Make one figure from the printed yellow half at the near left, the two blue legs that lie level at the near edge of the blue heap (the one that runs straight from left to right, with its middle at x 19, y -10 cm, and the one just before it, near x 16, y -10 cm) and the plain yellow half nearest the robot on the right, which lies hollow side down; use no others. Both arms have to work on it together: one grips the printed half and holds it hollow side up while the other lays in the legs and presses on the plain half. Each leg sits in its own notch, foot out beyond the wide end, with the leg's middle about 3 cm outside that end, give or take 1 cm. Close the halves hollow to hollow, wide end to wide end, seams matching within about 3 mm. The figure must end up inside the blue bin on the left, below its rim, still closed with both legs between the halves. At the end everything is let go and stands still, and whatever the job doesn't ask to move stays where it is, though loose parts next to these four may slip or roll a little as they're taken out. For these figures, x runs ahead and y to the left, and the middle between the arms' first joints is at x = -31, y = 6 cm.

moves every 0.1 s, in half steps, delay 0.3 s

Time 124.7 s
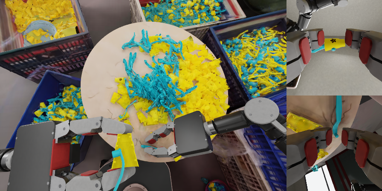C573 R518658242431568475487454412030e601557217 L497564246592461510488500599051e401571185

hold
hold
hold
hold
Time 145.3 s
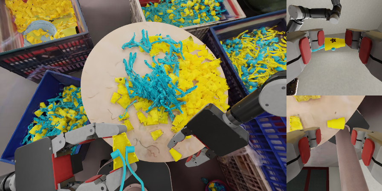C573 R550649234472586457569487428081e600548223 L496566246587460529468500595051e405582163

R495518492500502500487
R487532483
R486540479500502500500
R489530483
R495520488
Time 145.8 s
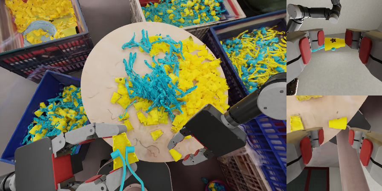C573 R549652234471586458568488428066e600551222 L496566246587460529468500595051e405582163

R499510494
hold
hold
hold
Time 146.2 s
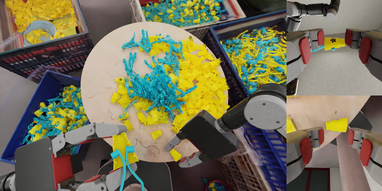C573 R547657231471586458567487427067e599554220 L496566246587460529468500595051e405582163

hold
R498502498
R498504498
R500504498500502500500
R500504498
R498504496
R500504498
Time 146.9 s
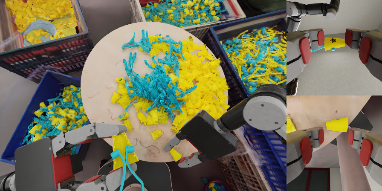C573 R547658230471586458567487427067e599554220 L496566246587460529468500595051e405582163

R500504498
R500504498
R500506498
R500506500
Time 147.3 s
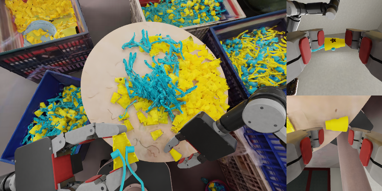C573 R547658230470586458567488427067e600555219 L496566246587460529468500595051e405582163

R498504500
R500500500
R500500500
hold
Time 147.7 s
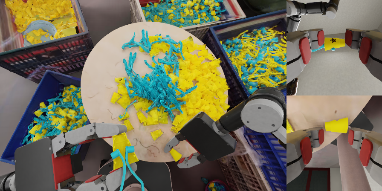C573 R547659230470586458567488427066e600555219 L496566246587460529468500595051e405582163

R500498500
R500496500
hold
hold
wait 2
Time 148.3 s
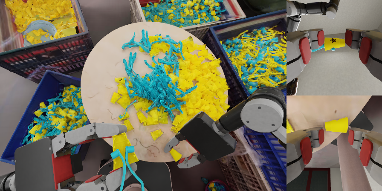C573 R547659230470586458567488427067e599555219 L496566246587460529468500595051e405582163

R500500498500500500485
R500502498500500500485
hold
R500502500
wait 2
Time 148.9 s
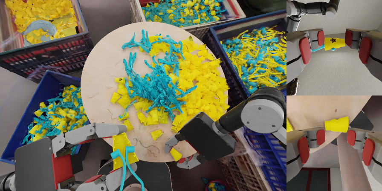C573 R546659230470586458567488427049e599555219 L496566246587460529468500595051e405582163

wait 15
R500496502
R500494502
R497486508500502500500
R495480512500506500500
R495476518500512500500
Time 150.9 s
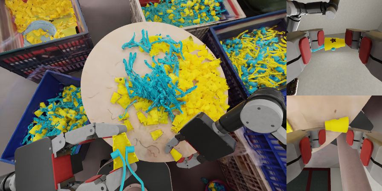C573 R547659229470586458567487427051e600555219 L496566246587460529468500595051e405582163

R494474522500516500500
R497480516502512500500
R497488510502508502500
R500494504
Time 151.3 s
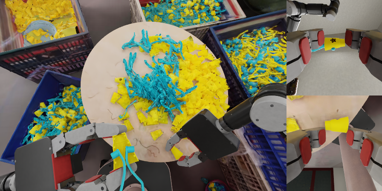C573 R546654234468586461561487421051e601556219 L496566246587460529468499595051e405582163

hold
hold
hold
hold
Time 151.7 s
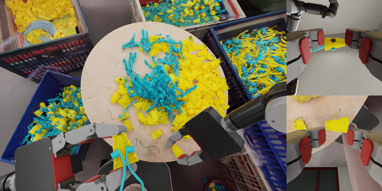C573 R546652235465586463558488419051e603557218 L496566246587460529468500595051e405582163

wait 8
R498500500500500500496
hold
R500500500500500500507
hold
hold
hold
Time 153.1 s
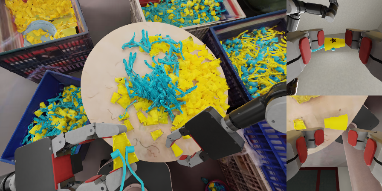C573 R546652235465586463558488419045e604557218 L496566246587460529468500595051e405582163

hold
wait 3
R500502500500500500522
R500504500500502500522
R502504500498502502505
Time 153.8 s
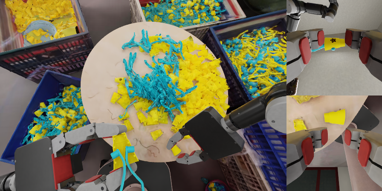C573 R546652235465586463558488419045e604557218 L496566246587460529468500595051e405582163

R502504502
R502504502
hold
R500504500
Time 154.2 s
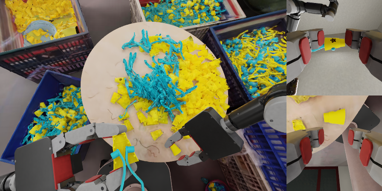C573 R547654234465585461557487419066e604557218 L496566246587460529468499595051e405582163

R500506502500502500500
R502504500
R502504500
R500504502498502500500
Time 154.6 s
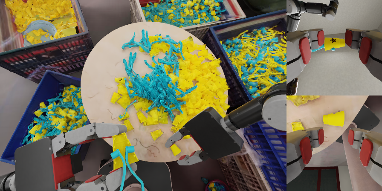C573 R546654235464585462557488418066e604557218 L496566246587460529468499595051e405582163

R502504502
R502504502
R500506500
R502506500
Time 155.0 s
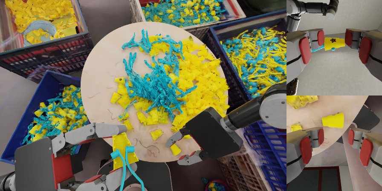C573 R547655235464585461555486418066e603556219 L496566246587460529468499595051e405582163

R502504502
hold
R500502500
R500504500
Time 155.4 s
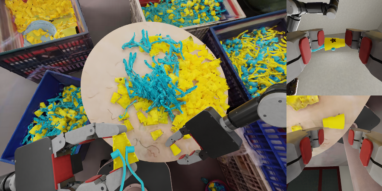C573 R547656235464585462555486418066e603556219 L496566246587460529468499595051e405582163

R502506502
R502506502
R502504500
R500504500
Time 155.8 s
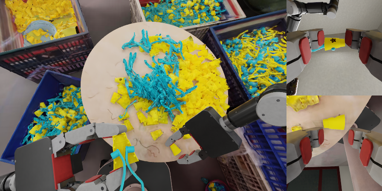C573 R547657236464585462555486418066e603555219 L496566246587460529468499595051e405582163

R500504502
hold
R502504502
R502506502
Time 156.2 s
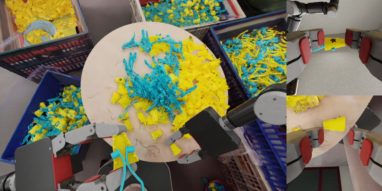C573 R547658236464585462555486418066e602555220 L496566246587460529468499595051e405582163

R500504500
R500504500
R502506502
R502504500
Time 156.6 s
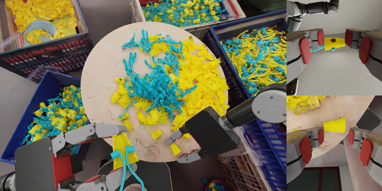C573 R548658236464585462555486418066e602554220 L496566246587460529468500595051e405582163

R500502500
R500504500
R500506500
R500500500
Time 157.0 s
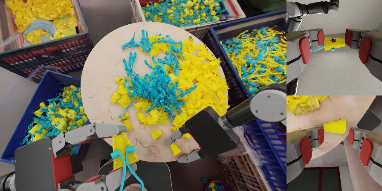C573 R548659237464585462555487418066e601553221 L496566246587460529468500595051e405582163

R500500500
hold
hold
hold
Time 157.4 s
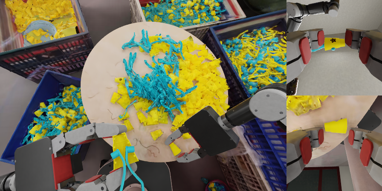C573 R547659237464585462555487418066e601552221 L496566246587460529468499595051e405582163

hold
hold
R500502500500500500485
R500502500500500500485
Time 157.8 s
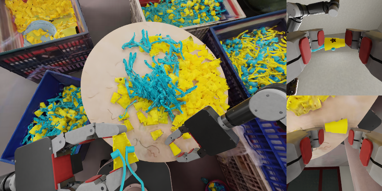C573 R547659237464585462555487418066e601552221 L496566246587460529468499595051e405582163

R500502500500500500505
hold
hold
R500502500
hold
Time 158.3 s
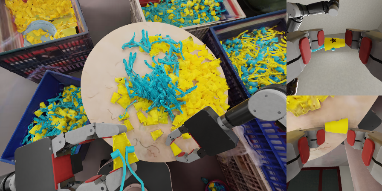C573 R547660237464585462555487418051e601552221 L496566246587460529468499595051e405582163

hold
hold
hold
R500496500
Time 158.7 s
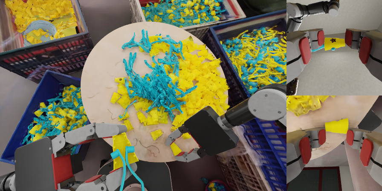C573 R547660237464585462555487418050e601552221 L496566246587460529468499595051e405582163

R500490500
R496478506500504500500
R493468507500508500500
R493472507502506500500
R496480506500504500500
R498492502
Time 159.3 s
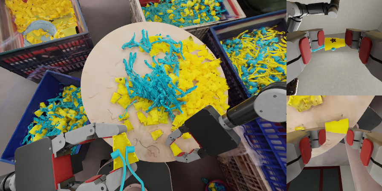C573 R546655237462585463553487416050e602554220 L496566246587460529468499595051e405582163

hold
hold
hold
R496488502500502502500 L502500500
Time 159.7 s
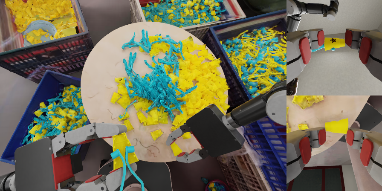C573 R546653238462585463552487416050e604556219 L496566246587460529468499595051e405581163

R494474503500504502500 L502502500500502502500
R490448505498506504500 L504504498498506506500
R483426507497510508500 L508506499497508508500
R479408512497512508500 L510510499499512510500
R477398512495512510500 L510510499499514512500
R477394514497512510500 L510510499499514512500
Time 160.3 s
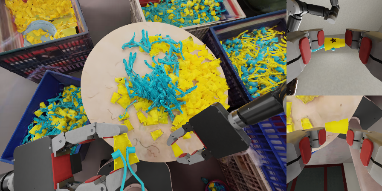C573 R544642239458583464547487413050e606556219 L497567245589462526472500596051e403581165

R477396512497512510500 L510510497499514512500
R477396512495512510500 L510510497499512512500
R477394512495512510500e485470515 L508510499499512512500
R477394512495512510500e483468517 L508510499497514512500
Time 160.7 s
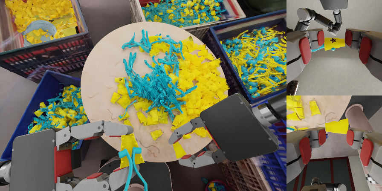C573 R539619240449578465540486409050e607553221 L499569245594470517482499598051e400578172

R475394512495512510500 L510510499499514512500
R477394512495510510500 L510508499499510510500
R477394512493510509500 L508506501497508510500
R475392512493512509500 L504506500499506508500
